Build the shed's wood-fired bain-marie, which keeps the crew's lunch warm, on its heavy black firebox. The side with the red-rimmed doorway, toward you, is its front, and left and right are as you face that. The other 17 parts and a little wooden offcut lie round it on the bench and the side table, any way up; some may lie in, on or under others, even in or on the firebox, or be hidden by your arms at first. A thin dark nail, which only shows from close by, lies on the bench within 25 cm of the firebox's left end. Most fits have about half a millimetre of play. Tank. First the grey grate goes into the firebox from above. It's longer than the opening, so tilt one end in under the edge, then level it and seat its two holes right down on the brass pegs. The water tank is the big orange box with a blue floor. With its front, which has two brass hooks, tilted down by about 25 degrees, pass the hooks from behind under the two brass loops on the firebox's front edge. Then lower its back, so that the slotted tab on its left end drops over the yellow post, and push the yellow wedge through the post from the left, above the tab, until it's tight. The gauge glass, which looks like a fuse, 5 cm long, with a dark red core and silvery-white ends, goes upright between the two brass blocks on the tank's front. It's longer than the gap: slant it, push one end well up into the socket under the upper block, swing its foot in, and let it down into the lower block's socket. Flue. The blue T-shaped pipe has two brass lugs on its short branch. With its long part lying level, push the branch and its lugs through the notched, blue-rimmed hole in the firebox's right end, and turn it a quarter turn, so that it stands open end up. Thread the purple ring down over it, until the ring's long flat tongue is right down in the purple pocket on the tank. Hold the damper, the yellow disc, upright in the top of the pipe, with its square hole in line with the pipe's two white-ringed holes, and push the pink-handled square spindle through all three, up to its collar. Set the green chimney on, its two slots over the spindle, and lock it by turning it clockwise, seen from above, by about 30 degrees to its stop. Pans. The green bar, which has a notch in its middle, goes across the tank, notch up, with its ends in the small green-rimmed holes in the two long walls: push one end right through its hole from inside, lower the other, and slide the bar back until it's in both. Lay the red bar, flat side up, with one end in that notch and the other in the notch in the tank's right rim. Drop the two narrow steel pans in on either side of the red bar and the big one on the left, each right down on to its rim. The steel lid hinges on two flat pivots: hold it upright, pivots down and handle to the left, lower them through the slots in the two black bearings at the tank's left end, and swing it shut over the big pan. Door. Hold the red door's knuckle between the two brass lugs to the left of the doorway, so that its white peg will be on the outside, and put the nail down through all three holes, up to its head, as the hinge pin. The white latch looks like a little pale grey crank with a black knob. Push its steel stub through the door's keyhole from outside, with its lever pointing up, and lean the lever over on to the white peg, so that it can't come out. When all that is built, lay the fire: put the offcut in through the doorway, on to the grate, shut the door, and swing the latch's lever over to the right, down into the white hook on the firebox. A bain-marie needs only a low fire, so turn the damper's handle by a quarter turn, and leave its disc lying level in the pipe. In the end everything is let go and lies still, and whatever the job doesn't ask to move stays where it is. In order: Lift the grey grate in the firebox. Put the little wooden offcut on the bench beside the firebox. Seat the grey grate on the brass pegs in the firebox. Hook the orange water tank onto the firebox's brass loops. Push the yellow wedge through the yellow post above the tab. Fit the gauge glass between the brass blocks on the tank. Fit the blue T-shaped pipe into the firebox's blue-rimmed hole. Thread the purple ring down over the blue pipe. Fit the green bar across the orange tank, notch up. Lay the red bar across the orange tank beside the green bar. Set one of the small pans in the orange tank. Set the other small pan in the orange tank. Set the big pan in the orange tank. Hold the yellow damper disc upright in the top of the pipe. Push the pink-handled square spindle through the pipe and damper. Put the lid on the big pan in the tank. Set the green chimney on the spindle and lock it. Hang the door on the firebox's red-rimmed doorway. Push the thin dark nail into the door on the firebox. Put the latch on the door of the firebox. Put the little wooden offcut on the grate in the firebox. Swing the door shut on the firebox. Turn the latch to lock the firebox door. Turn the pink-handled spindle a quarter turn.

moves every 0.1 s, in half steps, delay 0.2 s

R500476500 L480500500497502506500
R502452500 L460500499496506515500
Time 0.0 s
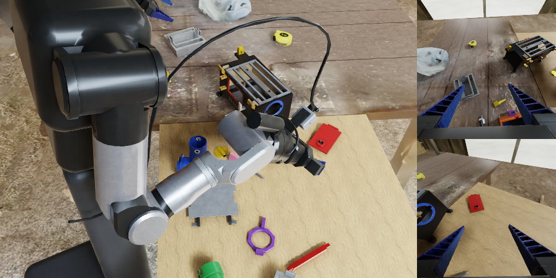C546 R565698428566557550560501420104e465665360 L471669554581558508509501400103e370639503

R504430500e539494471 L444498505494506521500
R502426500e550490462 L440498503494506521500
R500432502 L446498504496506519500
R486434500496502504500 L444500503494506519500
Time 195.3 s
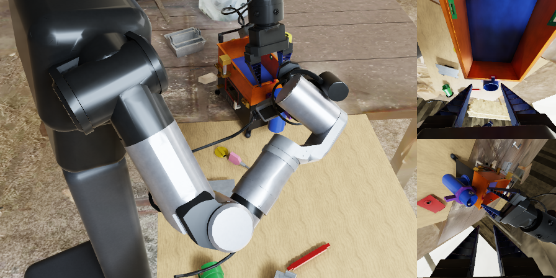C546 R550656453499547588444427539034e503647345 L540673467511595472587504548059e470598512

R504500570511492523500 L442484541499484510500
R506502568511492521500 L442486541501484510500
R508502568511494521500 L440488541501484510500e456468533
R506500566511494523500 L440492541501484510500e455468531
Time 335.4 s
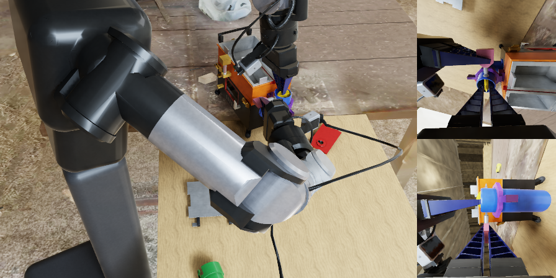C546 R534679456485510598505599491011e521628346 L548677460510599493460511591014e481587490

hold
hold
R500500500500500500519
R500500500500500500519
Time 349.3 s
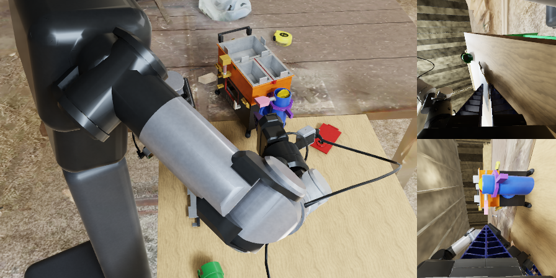C546 R529677442485510598505599491000e517624335 L489718413522542412497591542014e427654509

hold
hold
hold
hold
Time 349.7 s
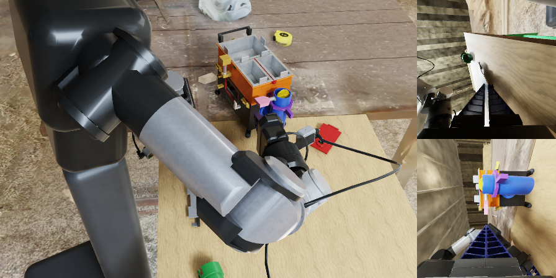C546 R529677442485510598505599491000e517624335 L489718412522542412497591542009e427654509

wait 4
L500494500
L500490500
L500486498
L497484494
L497482492
L497482492
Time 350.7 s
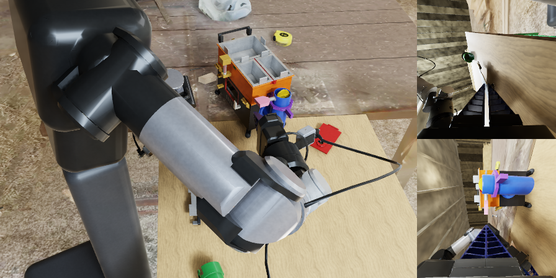C546 R529677442485510598505599491000e517624335 L490716412522541412497591542009e427653510

L499482492502500500492
L499482492502500500492
L497484492
L497490494
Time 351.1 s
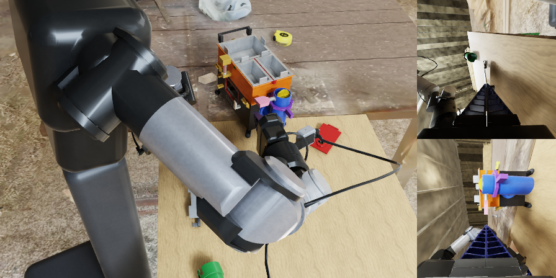C546 R529677442485510598505599491000e517624335 L490712411522542412497591542003e429651513

L498494498
L498494500
L498496500
hold
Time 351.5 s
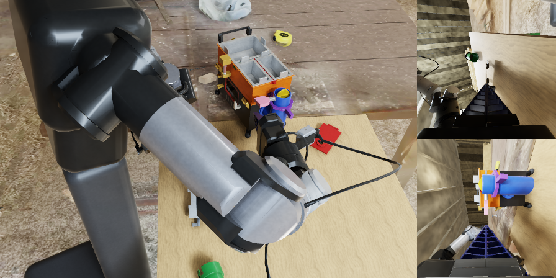C546 R529677442485510598505599491000e517624335 L490709410522542412497590542002e431649514

hold
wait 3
L500478500
L500456500
L499440510502504498499
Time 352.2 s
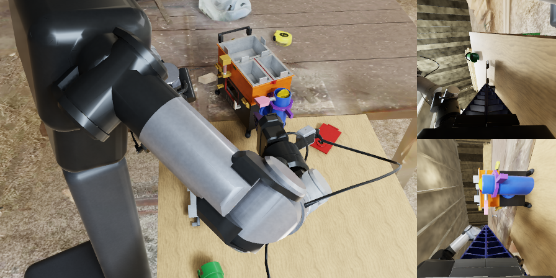C546 R529677442485510598505599491000e517624335 L490709410522542412497590543002e431649514

L494436521506504499499
L496444521506504499499
L489452529508506499499
L489456546512506503499
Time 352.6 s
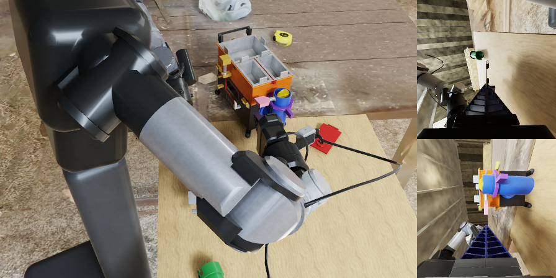C546 R529677442485510598505599491000e517624335 L490697413522545413496589545002e437636523

L492456551512506503499
L490456552512506501499
L488456554512506503499
L492454551512506503499
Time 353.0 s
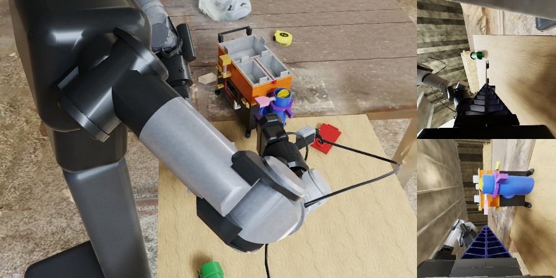C546 R529677442485510598505599491000e517624335 L488688422517552416496585552002e440621530

L494454551512506501499
L494454553514506500499
L492456551514506500499
R504486498500506498500 L492456551514506500499
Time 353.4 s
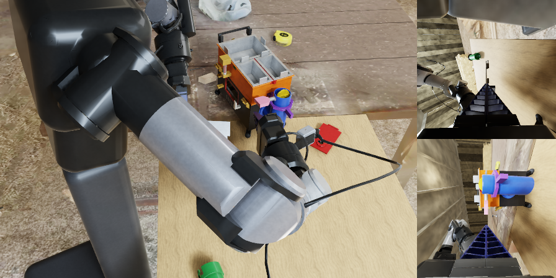C546 R529677442485510598505599491000e517623335 L485680434513560421497580560002e436607535

R510472497502510498500 L488456556514504500499
R510464497502512498500 L490458555514504500499
R506450517498518498500 L483452564518506502499
R502434538496522498500 L481444579522508501499
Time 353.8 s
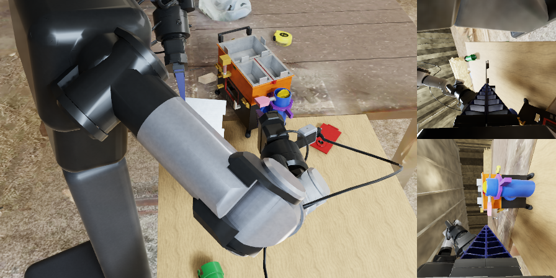C546 R530674442490510599505599490000e516621332 L482671446509568427497573568002e429595538

R486442554494514499500 L484448572520506500499
R477462559490508501500 L487456562516504500499
R477468561490504501500 L486460554516506500499
R477470563490500499500 L491460557516504500499
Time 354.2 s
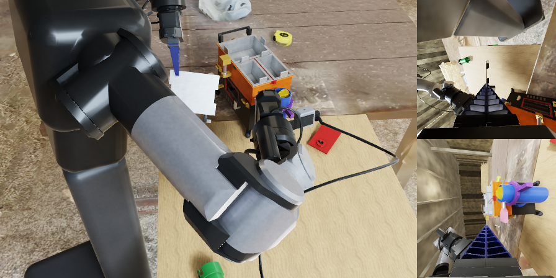C546 R531665450504516599505599484000e514616328 L478661460504578438499562578002e420585538

R477476565488500499500 L491460559516504500499
R475478565488500501500 L491462559516504500499
R473482564486496502500 L491468561518502496499
R473486564484494498500 L492474565519498494499
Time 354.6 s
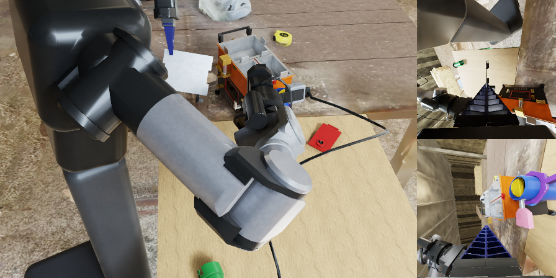C546 R528661461506524597504597476000e517617332 L475654471501584446501554584002e414579537

R475486563483494496500 L490476566521498493499
R471488566484494498500 L492480565521498493499
R471494566484494498500 L496482569523496491499
R477496561485494496500 L498484567521496491499
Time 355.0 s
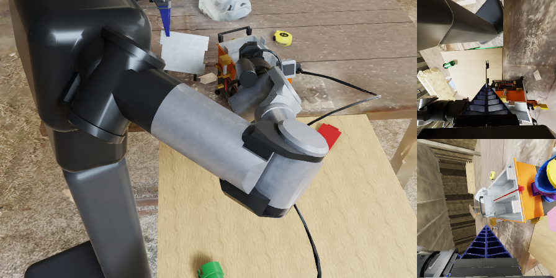C546 R522659476503537593505593463000e526613346 L472648486504592460502540592002e405575535

R479498561485494496500 L505482562521494489499
R475502565485494496500 L513482563521490488499
R477502561487494493500e512488581 L513482557519490490499
R479502559485494494500 L520478554519490490499
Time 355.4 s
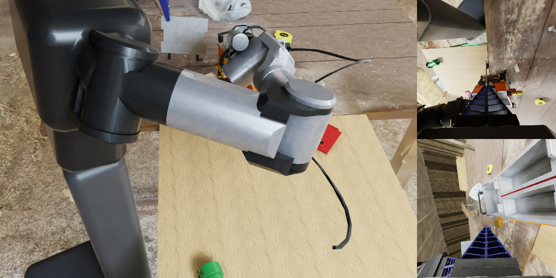C546 R517659489500547588508588453000e532609363 L472645500512596476500524597002e398573533

R479502561485494496500 L533472555521486488499
R484500552489494495500 L532472549517486490499
R491504539492498497500e494492553 L541472540515486492499
R492504533492498497500e493498545 L555470538515484492499
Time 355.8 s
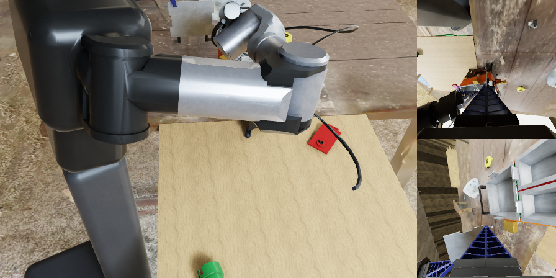C546 R511660501498556583513582444000e534605380 L476641511520598491492511599002e396572532

R490500531494498497500 L554470532513486492499
R498494518 L560484517506484499499
R501496506 L569498502500480504499
L572502496498482504499e600532514
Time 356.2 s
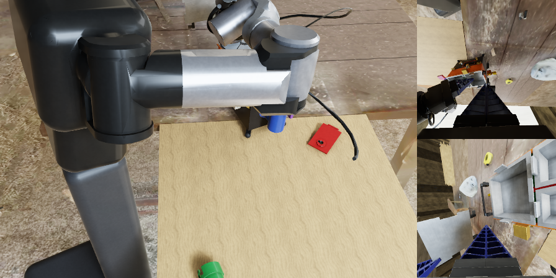C546 R509661507498561579516579440000e532603389 L486636519524597503481501598002e404573534

L564504498498484504499e589534508
L556506495496484504499
L544502499500486504499
L536502500500490502499
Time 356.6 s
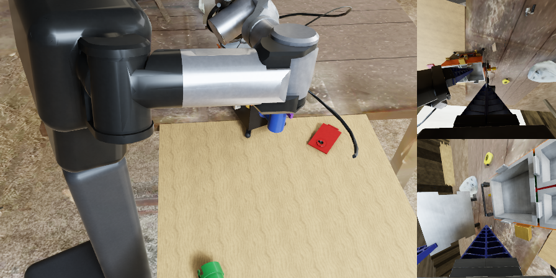C546 R509661508498561579516579440000e532603389 L499637518521598506470501595002e421577536

L528502501498492502499
L518508500
L512510501
L510512501500498500499
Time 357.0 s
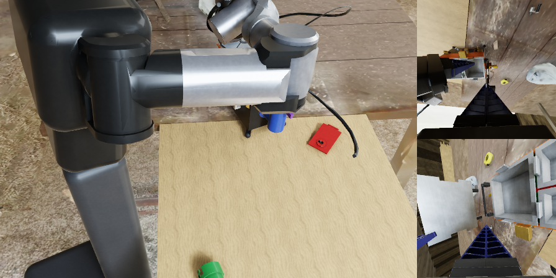C546 R509660508498561579516579440000e532603389 L507638518518598507462500592002e431579535

L508512501
L506512499500496502499
L506512499
L506510499
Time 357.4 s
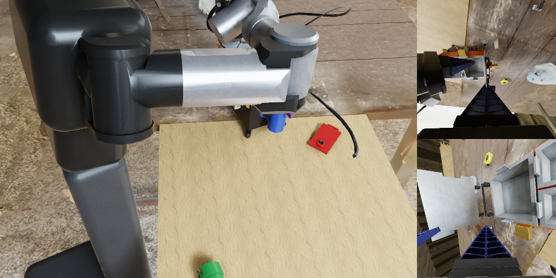C546 R509660508498561579516579440000e532603389 L509639518518598507461500592002e433579535

L504508502
L502504502
L500502500
hold
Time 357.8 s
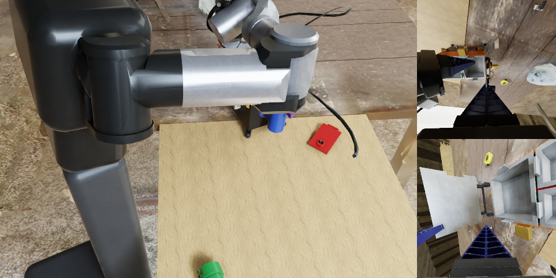C546 R509660508498561579516579440000e532603389 L510641518517598508460500592002e435580534

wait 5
L498502500500500498499
L496502500502500496499
L496500500501500494499
L496500498501500494499
L496502498
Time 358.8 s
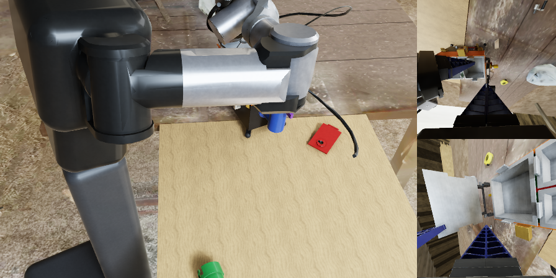C546 R509660508498561579516579440000e532603389 L509641518519598508460500591002e434580535

L498504498
L500504500
L498504502502500498499
L498504502
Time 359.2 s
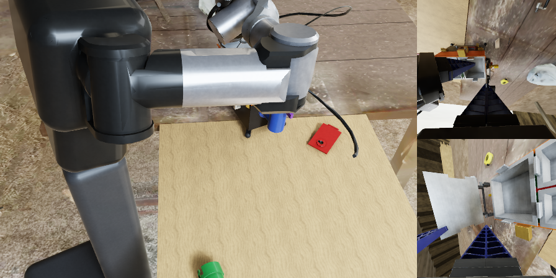C546 R509660508498561579516579440000e532603389 L508642517521597509460501591002e432580535

L498506500
L498506502502500498499
L498506502
L496504500
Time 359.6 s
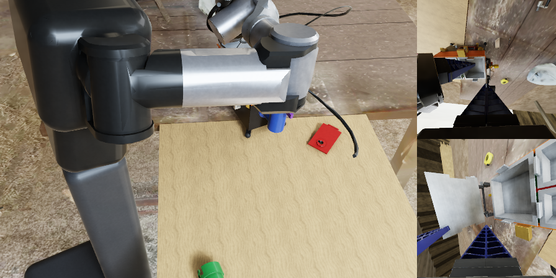C546 R509660508498561579516579440000e532603389 L508643517522597509460500591002e431580535

L496502500
L498502500500500502499
L502502500498500504499
L502502502497500506499
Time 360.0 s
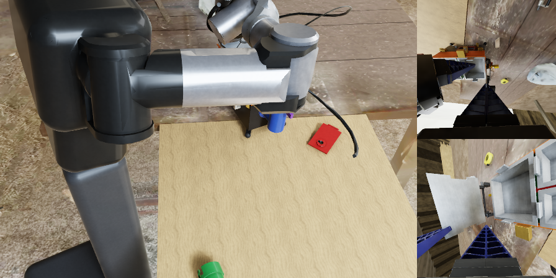C546 R509660508498561579516579440000e532603389 L508644517522597510460500592002e431581536

L502500502497500506499
L502502502
L502502502498500504499
L504502502499502506499
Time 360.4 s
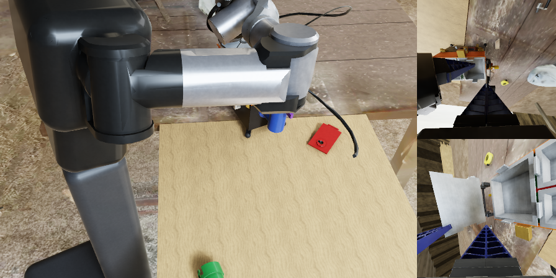C546 R509660508498561579516579440000e532603389 L509644517519598508459501591002e433581535

L504500502499502506499
L502504502
L500506502
L500508502
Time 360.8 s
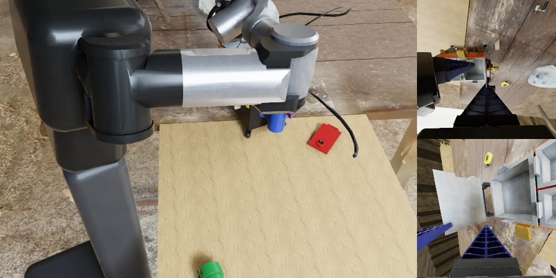C546 R509660508498561579516579440000e532603389 L510644517516598507460500592002e435581535

L500508502
L500506502
L500504500
hold
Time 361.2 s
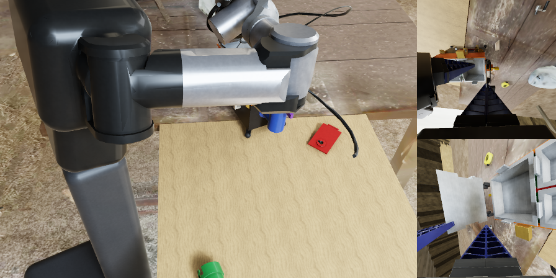C546 R509660508498561579516579440000e532603389 L510645518516599507460500592002e436582535

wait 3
R501500478505498493500
R505500453509498487500
R498504436510496485500 L501504494509500495514
R494502430512494482500 L504504485519502488508
R492504434510496485500 L502502482521504489500
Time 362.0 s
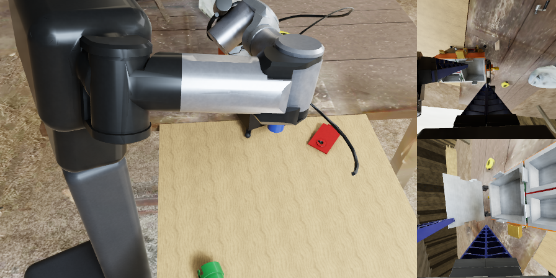C546 R511660502502557582522580444000e533605382 L510646518517598508460499592004e436582535

R490506435511496487500 L506500481519506490500
R494506430510494485500 L508502479519508488500
R494508428510494483500 L507502477519510488500
R494506430510492481520e474528412 L505504475517510488500
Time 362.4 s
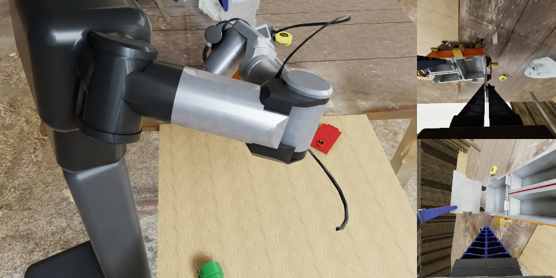C546 R512660488506549587534581452000e532611365 L511647515525594522461489592009e437584534

R494510428508490483520e468520413 L505508473513510486500
R498510430506492483514 L505506477514512486500
R498512430504492481522 L504508479515514488500
R496512430504490481521 L504508481517514490500
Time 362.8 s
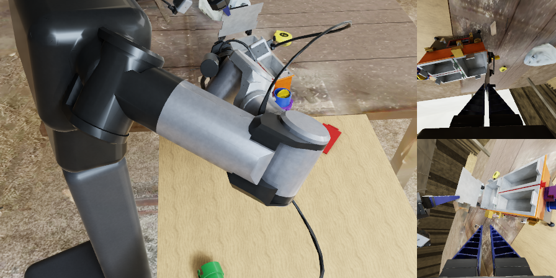C546 R512662473508542590549578460019e527615347 L513648510536588532467480592009e443601534

R498514428504488481511 L504510481517514492500
R498516428502488484521 L504512481515516492506
R500518430500488484520 L504512483515516492506
R498516432500488482511 L502512484515518494500
